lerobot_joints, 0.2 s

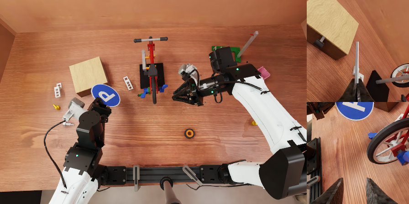R joints 12 91 69 -55 -58 -39, 276 -48 207, -5 85 -52, 83 -25 -49, 26. L joints -14 39 18 -6 -21 -60, 277 243 171, 90 16 -42, 42 -59 69, 3. Camera 60 23 786, 32 2 -95, -1 -100 -2
{"right_j1.pos": 12.3, "right_j2.pos": 91.0, "right_j3.pos": 69.1, "right_j4.pos": -55.3, "right_j5.pos": -57.9, "right_j6.pos": -39.4, "right_grip.pos": 28, "left_j1.pos": -14.0, "left_j2.pos": 39.2, "left_j3.pos": 17.7, "left_j4.pos": -5.6, "left_j5.pos": -21.0, "left_j6.pos": -60.0, "left_grip.pos": 3}

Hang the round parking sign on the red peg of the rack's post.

{"right_j1.pos": 7.8, "right_j2.pos": 77.7, "right_j3.pos": 46.2, "right_j4.pos": -47.6, "right_j5.pos": -65.8, "right_j6.pos": -63.1, "right_grip.pos": 28, "left_j1.pos": -13.0, "left_j2.pos": 42.9, "left_j3.pos": 26.2, "left_j4.pos": -18.4, "left_j5.pos": -8.8, "left_j6.pos": -35.6, "left_grip.pos": 0}
